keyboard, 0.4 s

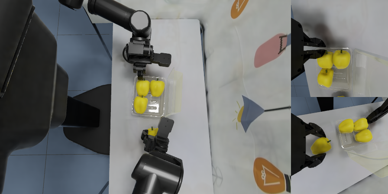R 35 821 -26, 0 96 27, 95 8 -31, 69. L -28 840 269, -1 99 -12, -9 -12 -99, 9. Camera 889, -1 98 19, 100 1 0

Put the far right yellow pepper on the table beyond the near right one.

R> d2 f18 s2 e3 x28 L> x9
